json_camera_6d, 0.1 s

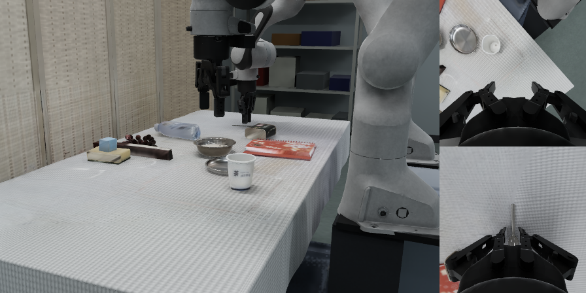R 108 -114 1810, 1 97 24, 46 -22 86, 28. L -18 -78 962, -1 96 26, 36 25 -90, 85. Camera 399, 0 -97 -26
{"right": {"position": [0.108, -0.114, 1.810], "rotation": [-0.888, -0.103, 0.448, 0.459, -0.220, 0.861], "gripper": 0.028}, "left": {"position": [-0.018, -0.078, 0.962], "rotation": [0.931, -0.088, 0.354, 0.364, 0.247, -0.898], "gripper": 0.085}}

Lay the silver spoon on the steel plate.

{"right": {"position": [0.105, -0.103, 1.818], "rotation": [-0.890, -0.119, 0.441, 0.457, -0.230, 0.860], "gripper": 0.028}, "left": {"position": [-0.018, -0.078, 0.962], "rotation": [0.931, -0.089, 0.354, 0.365, 0.247, -0.898], "gripper": 0.085}}
